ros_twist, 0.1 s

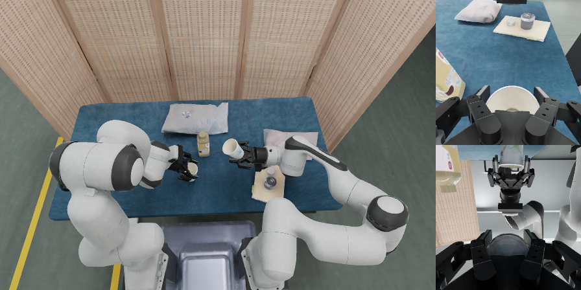R 385 -130 219, 0 99 17, -100 0 0, 51. L 374 33 98, 0 -75 -66, -100 -2 2, 68. Camera -171 -34 1225, 51 -3 -86, -5 -100 1

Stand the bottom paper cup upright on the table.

right_twist: {linear: {x: 0.000, y: 0.000, z: 0.000}, angular: {x: 0.00, y: 0.00, z: 0.00}}
right_gripper: {position: 0.051}
left_twist: {linear: {x: -0.002, y: -0.001, z: -0.031}, angular: {x: 0.00, y: 0.00, z: 0.00}}
left_gripper: {position: 0.068}
